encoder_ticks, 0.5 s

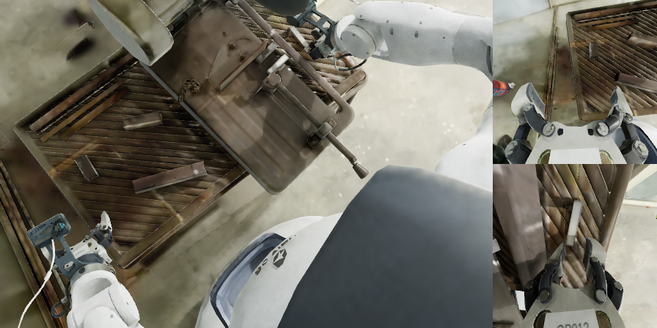R joints -44 -17 5 -81 -6 6 26, 431 -456 17, 46 4 -88, 9 -100 0, 33. L joints 106 -84 -88 -108 84 -8 -40, 450 237 125, 80 -13 -59, -18 -98 -3, 126. Camera 145 43 1112, 16 -15 -98, -69 -73 0
1548,1855,2103,1127,1980,2118,2339,33,3252,1090,1050,814,3004,1956,1595,126

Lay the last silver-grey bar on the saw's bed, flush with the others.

1535,1852,2115,1105,2035,2202,2327,32,3252,1090,1050,814,3004,1956,1595,126
